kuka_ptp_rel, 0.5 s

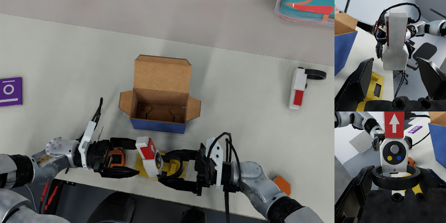R joints -56 -65 87 -10 84 -12 56, 192 -4 107, -16 98 -11, 85 9 -51, 62. L joints -30 77 -80 -14 -87 -38 -52, 191 62 116, 21 -97 16, -86 -10 50, 62. Camera 115 -26 899, 24 7 -97, 28 -96 0

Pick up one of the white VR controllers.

R: GRIP(50.0)
L: PTP_REL {A1 -1.88, A2 -2.44, A3 -0.17, A4 -1.86, A5 2.21, A6 1.82, A7 5.44}
L: GRIP(62.0)
